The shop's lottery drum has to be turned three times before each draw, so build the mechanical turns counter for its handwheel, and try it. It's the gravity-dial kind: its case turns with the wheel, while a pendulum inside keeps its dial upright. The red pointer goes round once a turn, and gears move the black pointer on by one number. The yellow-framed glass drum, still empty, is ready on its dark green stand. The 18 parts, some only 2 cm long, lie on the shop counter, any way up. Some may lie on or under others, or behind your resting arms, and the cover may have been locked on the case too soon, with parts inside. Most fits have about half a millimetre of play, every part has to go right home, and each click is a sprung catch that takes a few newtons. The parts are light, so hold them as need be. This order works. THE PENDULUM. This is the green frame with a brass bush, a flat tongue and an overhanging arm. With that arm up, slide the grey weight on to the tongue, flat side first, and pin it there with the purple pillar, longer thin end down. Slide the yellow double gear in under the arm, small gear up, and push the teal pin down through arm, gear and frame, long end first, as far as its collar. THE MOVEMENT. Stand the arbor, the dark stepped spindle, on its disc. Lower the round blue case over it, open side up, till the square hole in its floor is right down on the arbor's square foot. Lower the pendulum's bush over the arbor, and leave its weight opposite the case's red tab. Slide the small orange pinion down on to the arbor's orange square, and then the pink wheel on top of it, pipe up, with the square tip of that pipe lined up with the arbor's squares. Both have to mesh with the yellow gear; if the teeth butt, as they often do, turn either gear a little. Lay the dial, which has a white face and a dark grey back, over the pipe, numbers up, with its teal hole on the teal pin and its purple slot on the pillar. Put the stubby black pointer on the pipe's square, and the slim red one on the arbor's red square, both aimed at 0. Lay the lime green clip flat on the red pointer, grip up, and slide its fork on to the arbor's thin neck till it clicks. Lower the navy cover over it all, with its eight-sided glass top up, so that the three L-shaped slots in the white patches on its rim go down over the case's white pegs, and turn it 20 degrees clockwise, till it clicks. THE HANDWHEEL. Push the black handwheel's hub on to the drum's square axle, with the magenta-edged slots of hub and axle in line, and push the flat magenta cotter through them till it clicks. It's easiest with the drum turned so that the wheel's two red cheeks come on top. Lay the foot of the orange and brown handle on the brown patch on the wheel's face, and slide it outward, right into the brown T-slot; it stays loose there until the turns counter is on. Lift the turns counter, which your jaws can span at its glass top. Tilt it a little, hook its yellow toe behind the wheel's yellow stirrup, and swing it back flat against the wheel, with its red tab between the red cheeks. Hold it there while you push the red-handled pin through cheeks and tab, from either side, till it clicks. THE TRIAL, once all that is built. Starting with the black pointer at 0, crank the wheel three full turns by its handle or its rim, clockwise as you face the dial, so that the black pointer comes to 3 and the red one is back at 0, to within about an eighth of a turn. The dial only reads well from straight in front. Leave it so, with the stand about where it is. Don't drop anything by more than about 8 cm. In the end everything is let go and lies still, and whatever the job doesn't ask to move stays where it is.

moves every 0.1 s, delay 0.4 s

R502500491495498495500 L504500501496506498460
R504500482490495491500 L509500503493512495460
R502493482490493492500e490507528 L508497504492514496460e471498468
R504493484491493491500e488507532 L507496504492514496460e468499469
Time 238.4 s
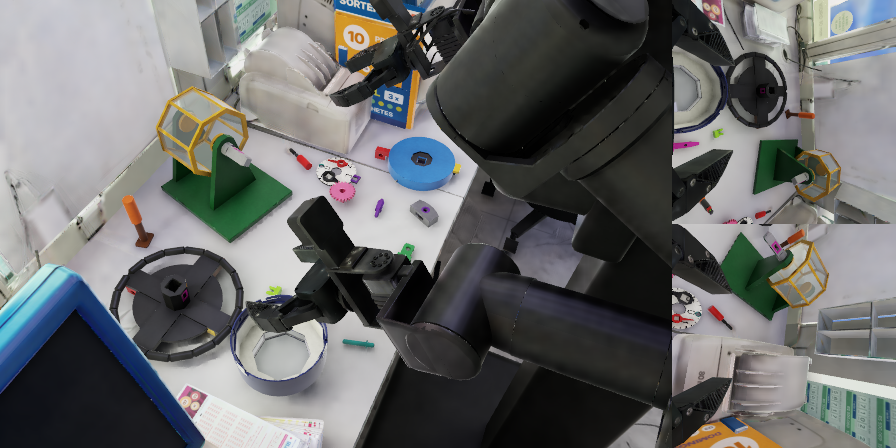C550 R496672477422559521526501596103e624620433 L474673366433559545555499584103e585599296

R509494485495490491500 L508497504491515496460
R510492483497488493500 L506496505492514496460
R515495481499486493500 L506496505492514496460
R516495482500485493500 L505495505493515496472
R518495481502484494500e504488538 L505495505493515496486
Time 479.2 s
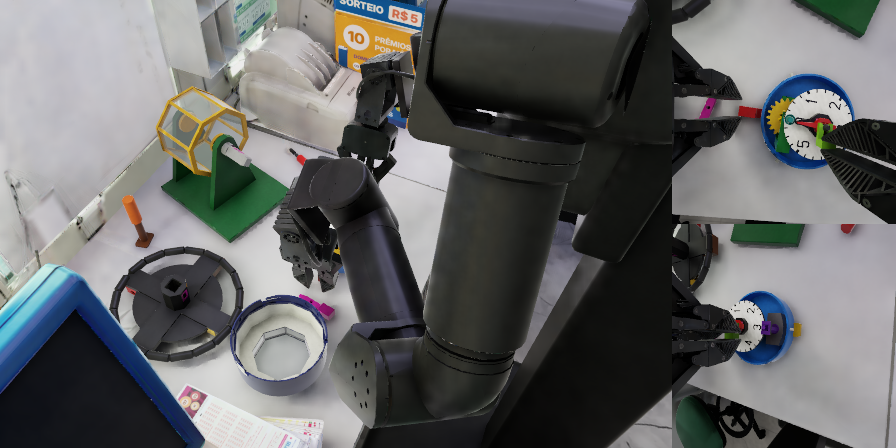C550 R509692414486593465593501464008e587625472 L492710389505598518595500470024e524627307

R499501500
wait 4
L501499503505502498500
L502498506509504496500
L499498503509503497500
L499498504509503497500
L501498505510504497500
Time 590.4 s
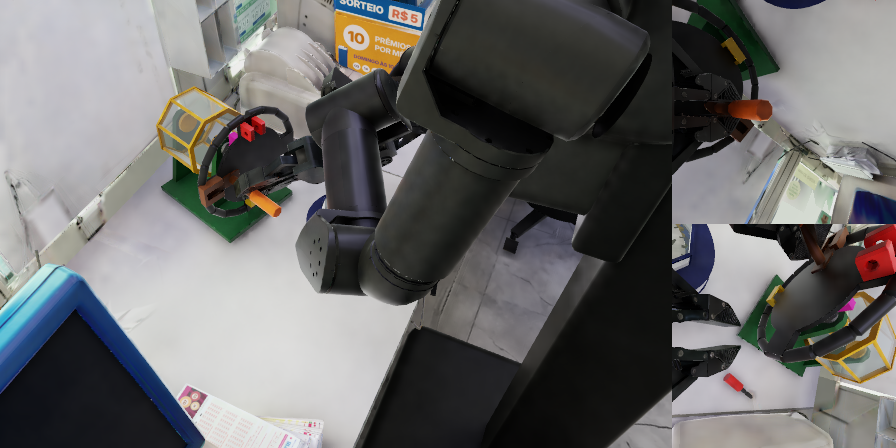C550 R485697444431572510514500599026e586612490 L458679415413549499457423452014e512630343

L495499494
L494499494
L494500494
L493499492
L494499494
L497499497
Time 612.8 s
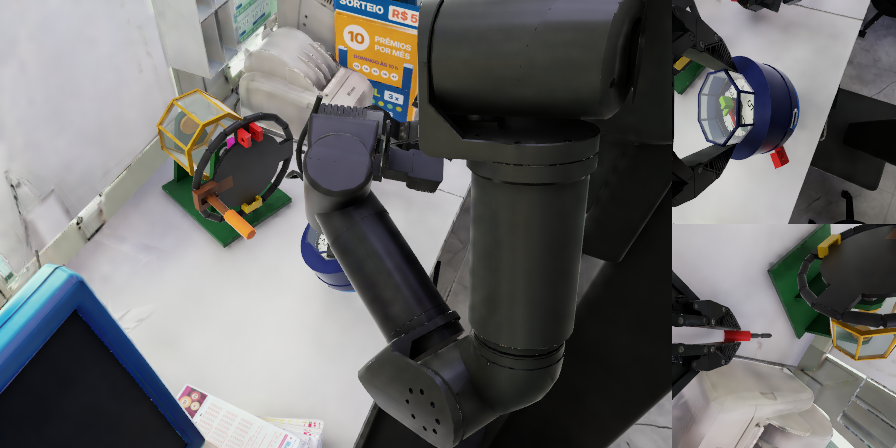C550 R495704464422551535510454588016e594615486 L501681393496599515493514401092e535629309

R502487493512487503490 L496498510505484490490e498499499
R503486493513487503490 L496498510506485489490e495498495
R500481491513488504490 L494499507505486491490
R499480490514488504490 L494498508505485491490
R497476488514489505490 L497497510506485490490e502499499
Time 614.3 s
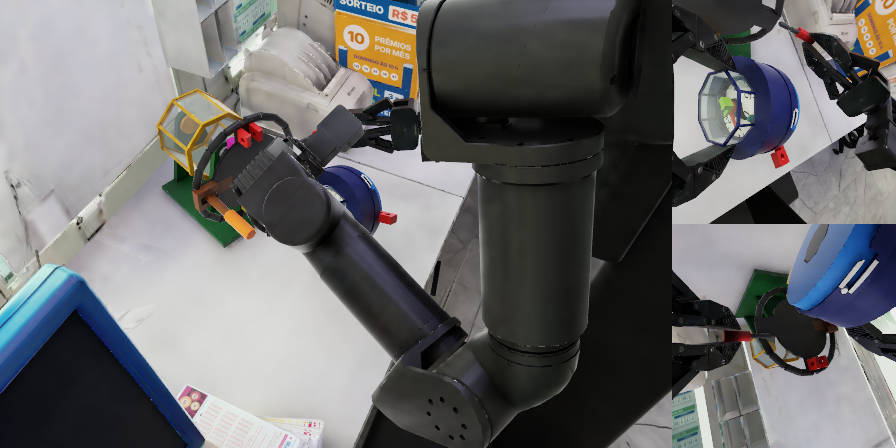C550 R494674450402517508486406531016e596606495 L496680404524584548570519432092e539629309

L499495509509486491490e512497495
L500494507509488491490
L500492510511487491490
L501493510512487491490
L502493509512487491490e513495493
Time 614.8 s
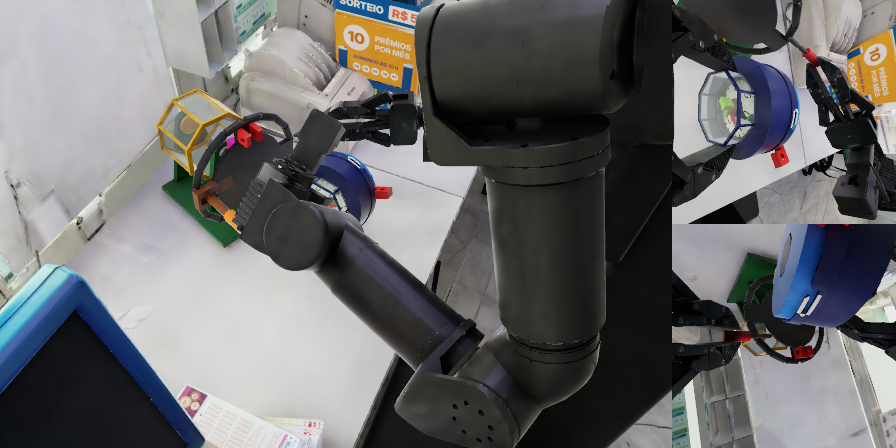C550 R493668447401513507489404525016e596606495 L495679408523573564586515451092e544628309

L501494507511487491490e509494489
L502496503509489491490
L502495503509489490490
L500494503509488489490e511495495
L501494502509488489490e508494491
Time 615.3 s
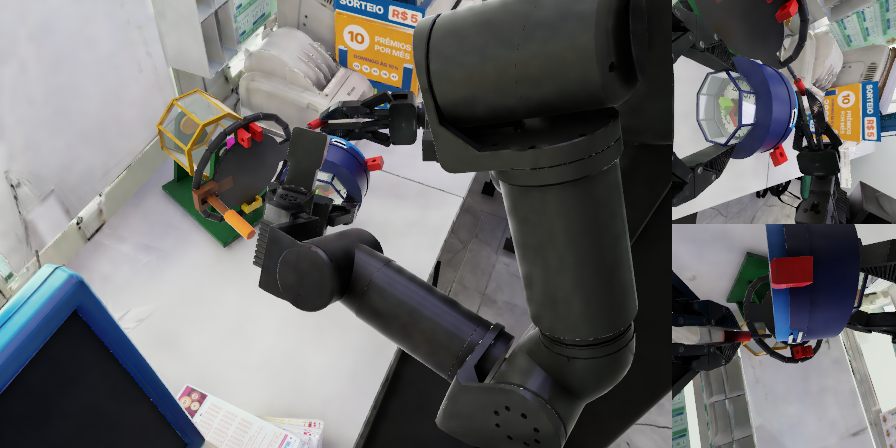C550 R493668447401513507489404526016e596606495 L494676413515556582597507477092e552627309

L503496500508489489490
L500500500500500500493
L500500500500500500500
L498496501502498498500
hold
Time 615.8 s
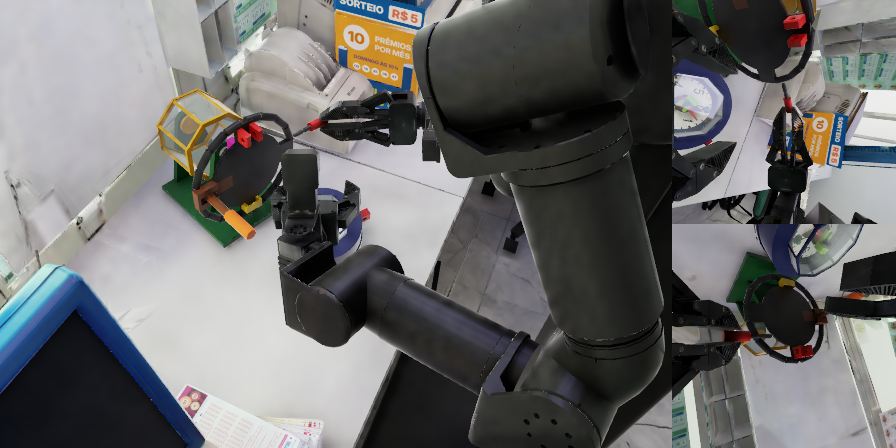C550 R493668447401513507489404526016e596606495 L494673414506539592600491498085e557624307

hold
hold
hold
hold
hold
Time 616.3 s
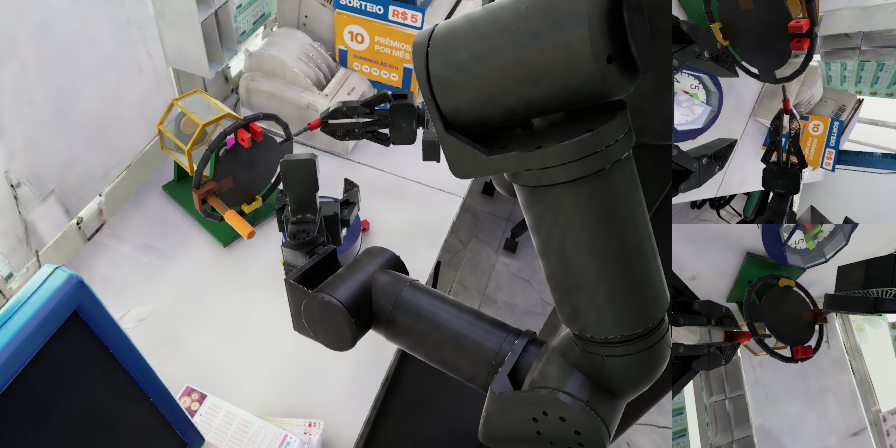C550 R493668447401513507489404526016e596606495 L494673415505537593599488500081e558624307

hold
L501501500497504506500
L501503499494508512500
L500501501493510515500e476499481
L499501501493510515500e474498481
L501501500493511514500
L500501500493511514500
L500501501493511514500
L500501501493511514500
L501500501493512513500
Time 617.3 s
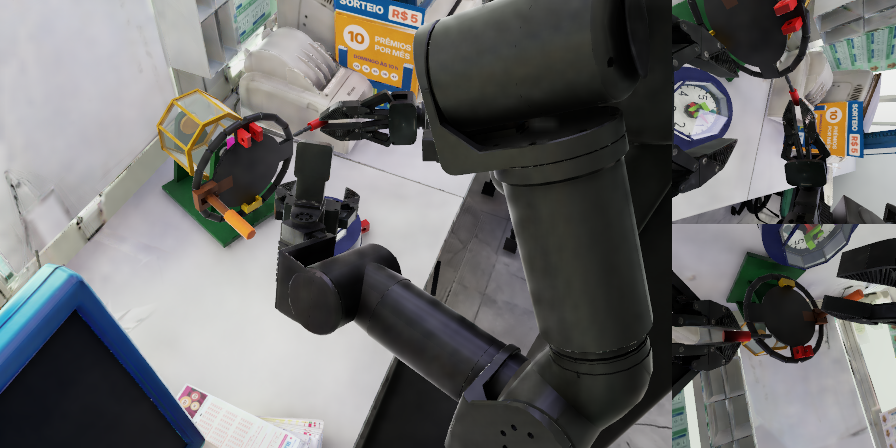C550 R493668447401513507489404526016e596606495 L494675414508550587599508487081e551623301

L500500501493512513500
L499501501494512513500
L500501501494513512500
L500501501493513512500
L499500501494513512500
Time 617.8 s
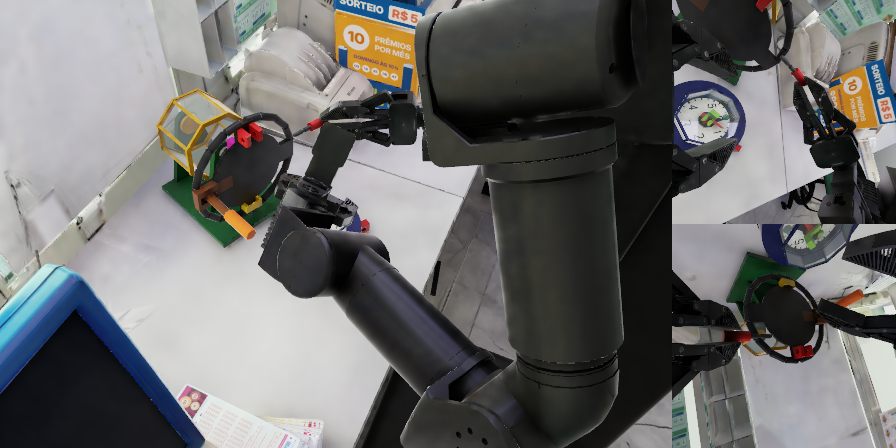C550 R493668447401513507489404526016e596606495 L494677413510562578591526467081e543623298

L500500501494514511500
L499502500493514511500
L498501501494514510500
L498502501494515510500
L497502500493515510500
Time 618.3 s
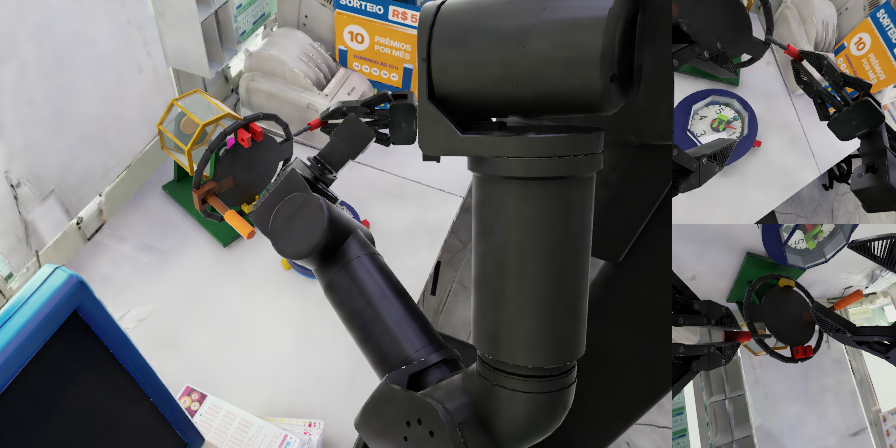C550 R493668447401513507489404526016e596606495 L494679413512575565571539442081e532623297

L498502501493515509500
L498502501494515509500
L497502500494515509500
L497502500494516508500
L497502501494516507500
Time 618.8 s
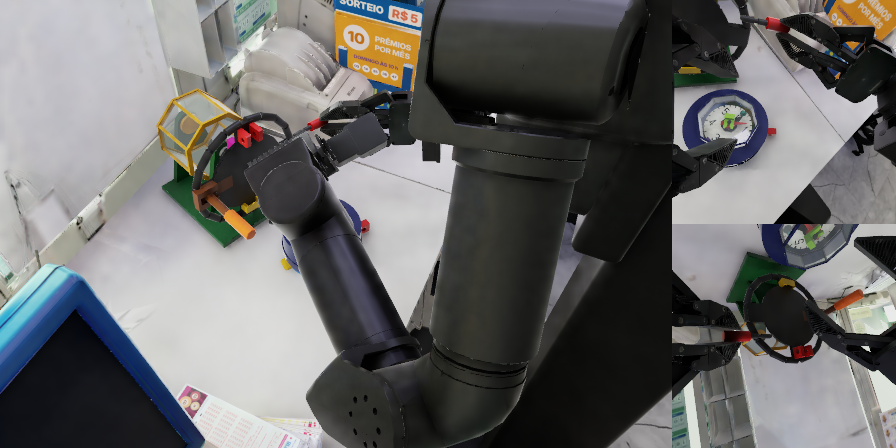C550 R493668447401513507489404526016e596606495 L495680412513584553549541423081e522623300

L496502501493516507500
L497501501494516507500
L497501502494516506500
L497502501494516505500
L497501503494517504522
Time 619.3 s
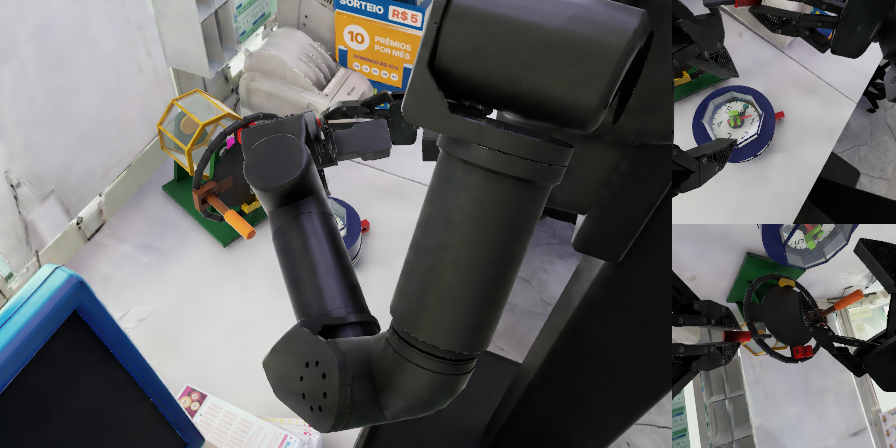C550 R493668447401513507489404526016e596606495 L495682411515592536516534407081e510623306

L496501502494517504522
L496501503494517504517
L497501501494517504507
L498501502494517503500e474488522
L497502501494517502500e473485523
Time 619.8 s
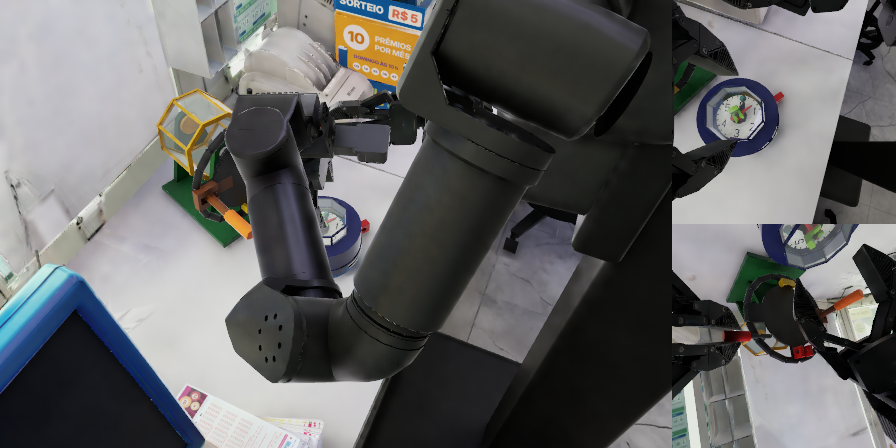C550 R493668447401513507489404526016e596606495 L495684411516597520485523404090e500622315

L494501501494517503500
L495501501494517502500
L498503502494517501500
L497504501493516502500e479481529
L498506501496511501500e481482521
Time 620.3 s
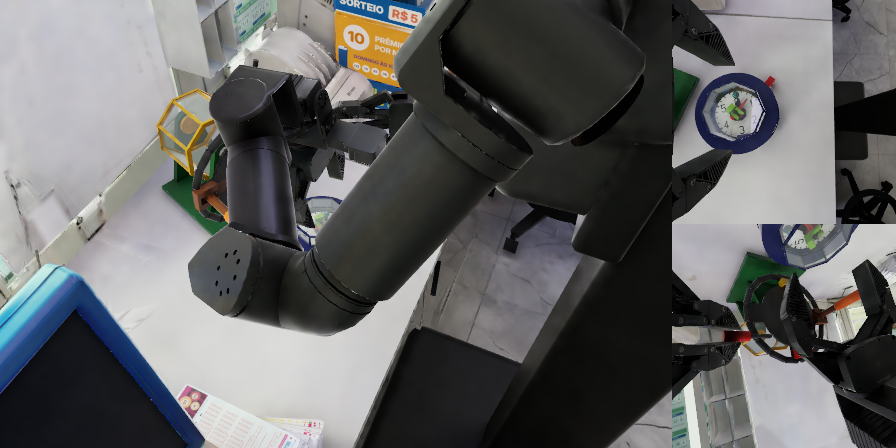C550 R493668447401513507489404526016e596606495 L495685410516599504455511412103e489618327

L493506500498507502500
L496507498498504501500
L501506500499503501500
L501507499499503501500e492491507
L501507499498504500500e491489508
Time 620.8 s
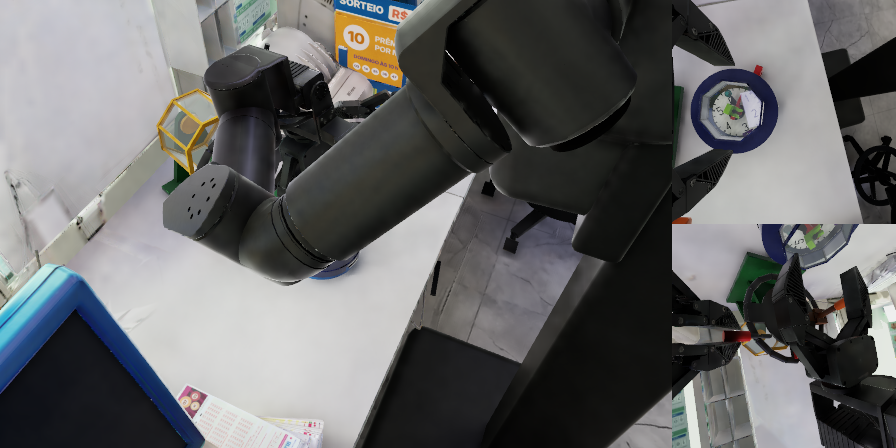C550 R493668447401513507489404526016e596606495 L495688410514599491434503425103e482612339

L495504498498503501500
L498501500
hold
hold
hold
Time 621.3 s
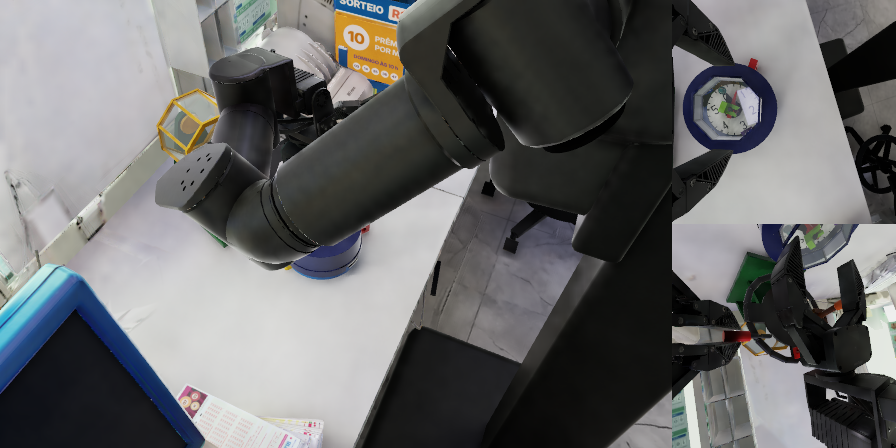C550 R493668447401513507489404526016e596606495 L495691410513598488429500429103e480609342

L500503499
L500506499
L501507499
L502506499
L502506499
L501507499e497497501
L502507498e497497501
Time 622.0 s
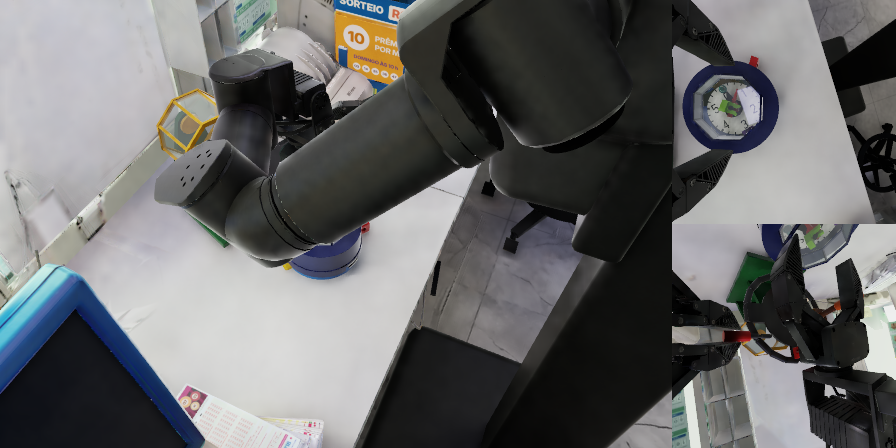C550 R493668447401513507489404526016e596606495 L494693409512598488429500429103e479609343

L499505499
L499505499
L500506499
L501508499
L502506499
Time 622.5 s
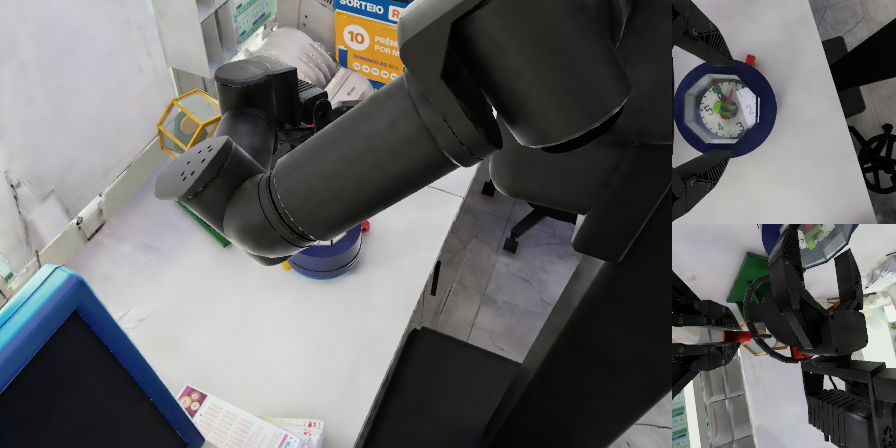C550 R493668447401513507489404526016e596606495 L495696409513598488429500430103e479609343

L502503499500500500477
L501501499500500501477
L501500499500500500482
L501501499500500500490
L501501499500500500490
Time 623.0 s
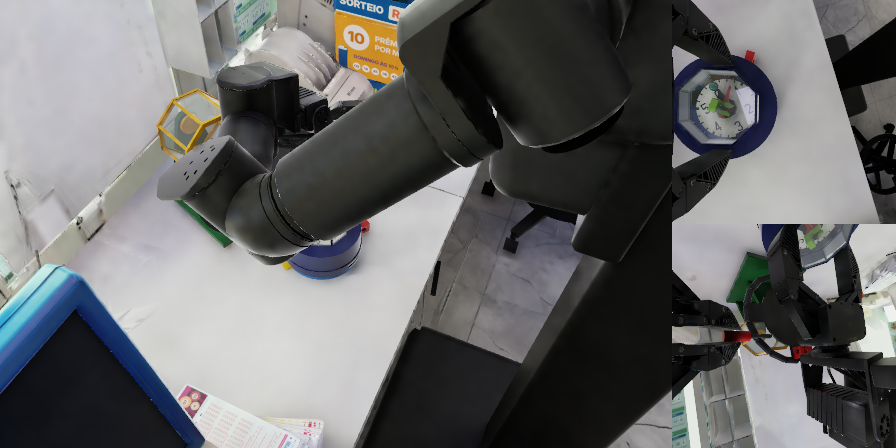C550 R493668447401513507489404526016e596606495 L495699409512598488429500429102e480609344

L500500499500500500490
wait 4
L502490501501498500490
L503479502502496499490
L506478507505491498490
L508483510508487497490
L512489508509486496490
L513491508509484496490
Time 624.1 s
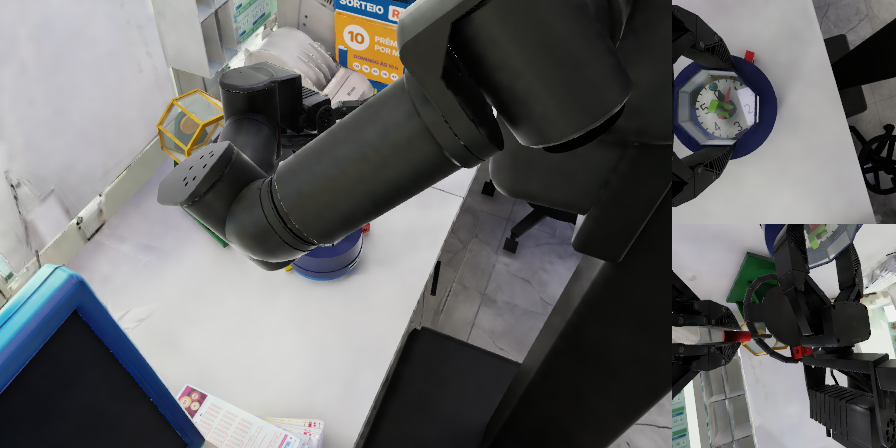C550 R493668447401513507489404526016e596606495 L496697408512599488431500428092e480610341

L513491508510484496490
L514492508510484496490
L513492507510484496490
L513491506511484496490
L512491503511485496490
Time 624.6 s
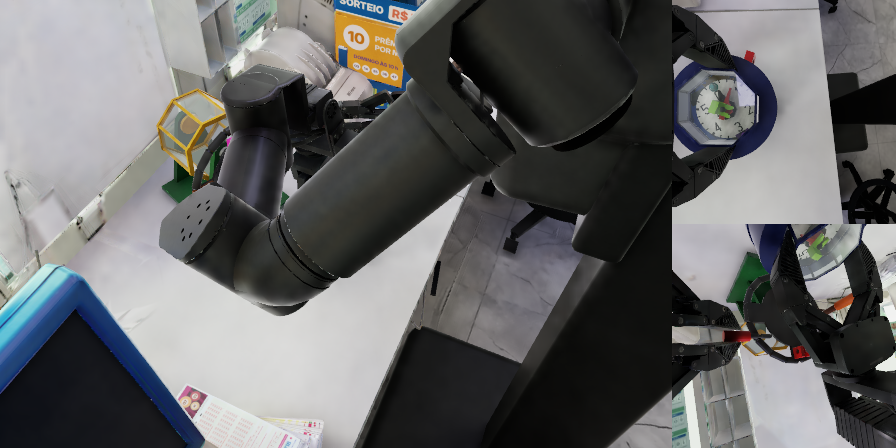C550 R493668447401513507489404526016e596606495 L500691412518598505451513414092e482612328

L511492501511486496490
L509493499512486496490
L507493497513486497490
L506494492514488497490
L505494490514489497490
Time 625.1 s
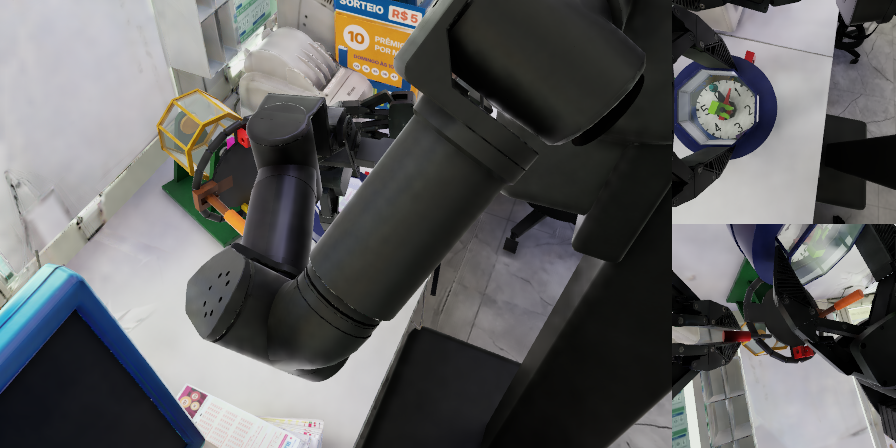C550 R493668447401513507489404526016e596606495 L506688414519594528479532408092e490614312

L501495486514489498490
L500494484516489499490
L499494484516490500490
L498495486516491501490
L497494491516490501490
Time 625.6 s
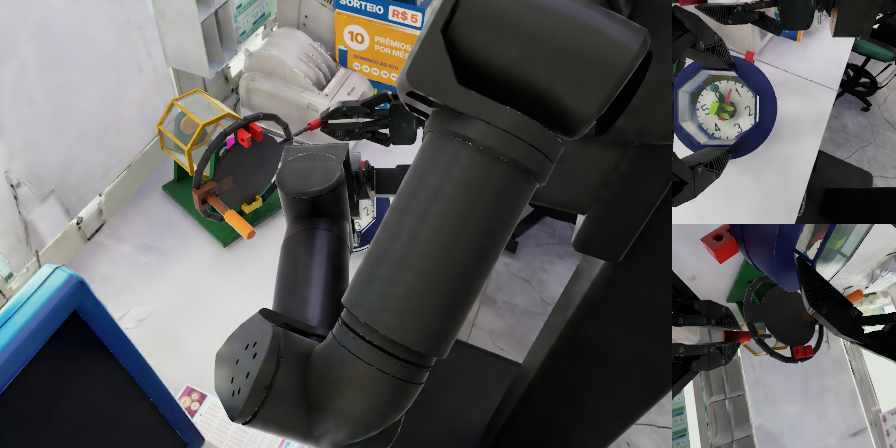C550 R493668447401513507489404526016e596606495 L508686411513583554502554416092e499610294

L496494493516490502490
L496493495516491503490
L496493497516491503490
L497493500516490503490
L496492502516490503490
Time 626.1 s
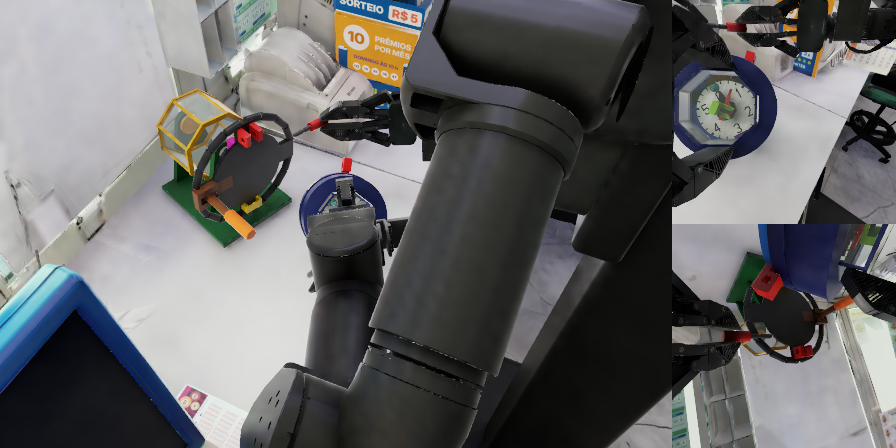C550 R493668447401513507489404526016e596606495 L505683405499563578514577438092e507601280

L497490505517491503490
L494490506517490504490
L494489507517490505490
L494488508517490505490
L493489509517490505490e525522514
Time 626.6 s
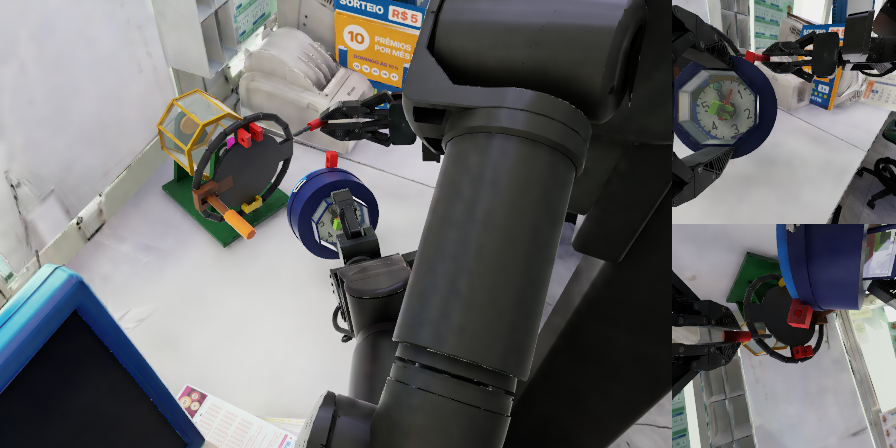C550 R493668447401513507489404526016e596606495 L502681403482541589517591462092e513601277

L492489509516491505490e525523517
L490489509516491505490
L488489508515491505490
L487490509514491504490
L485490509514492504490
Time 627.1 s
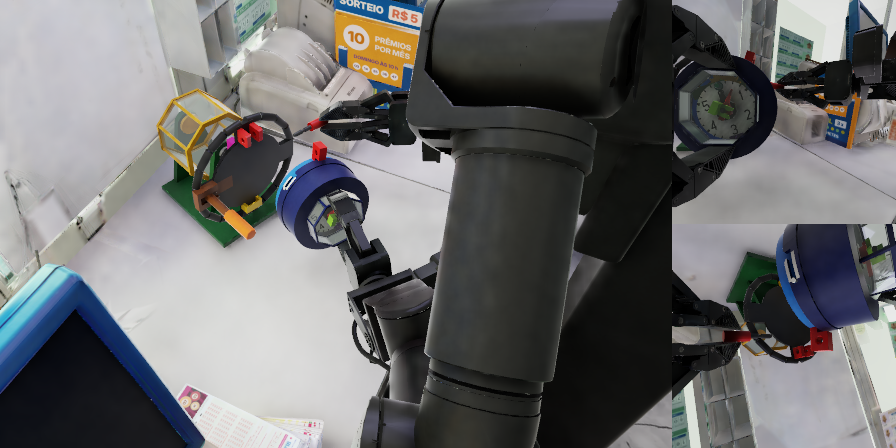C550 R493668447401513507489404526016e596606495 L499677405462510592512599494092e524611283

L482491511512493504490
L480492511510494504490
L478494511507496504490
L479496510504498503490
L480495508503499502490
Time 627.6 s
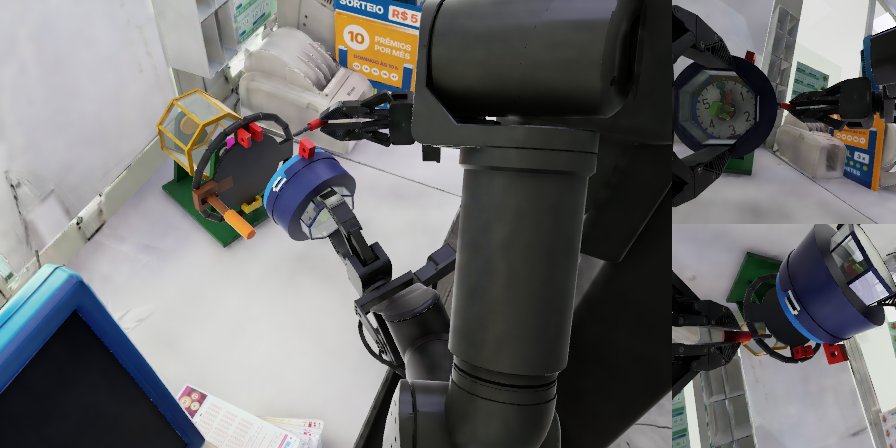C550 R493668447401513507489404526016e596606495 L494675407449488585505598518092e531620293

L484493508503500502490
L486493507503500502490
L488494506503499502490
L489494505503499502490
L490493506
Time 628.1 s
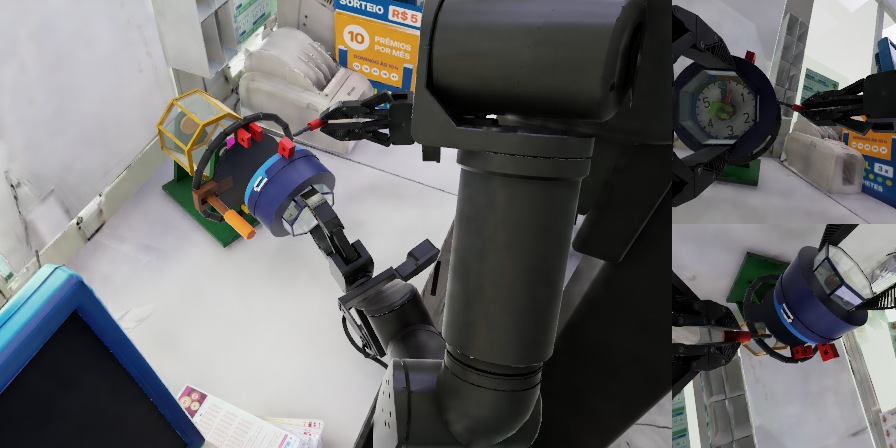C550 R493668447401513507489404526016e596606495 L486676409446482582502597523092e530624300

L489493506
L489493505
L492492504
L495491504
L497491504
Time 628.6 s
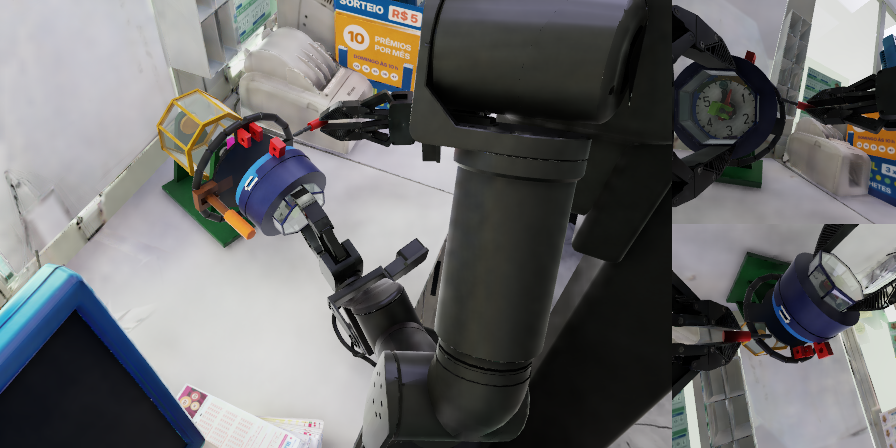C550 R493668447401513507489404526016e596606495 L482678411446481582502597524092e528626302

L497491503
L497492503
L497492503
L497493503
L498496502
L500497501
